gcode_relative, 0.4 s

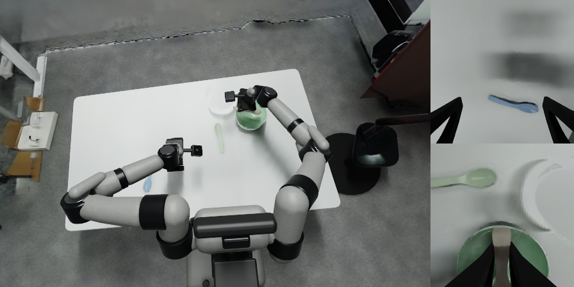R 544 -108 127, 0 34 -94, 100 0 0, 16. L 314 184 160, 4 2 -100, -100 0 -4, 89. Camera -36 42 1232, 35 -2 -94, -7 -100 -1

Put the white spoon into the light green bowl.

T1 G91 G1 X0.4 Y0.3 Z-0.1 A0.0 B0.0 C0.0 S0.0
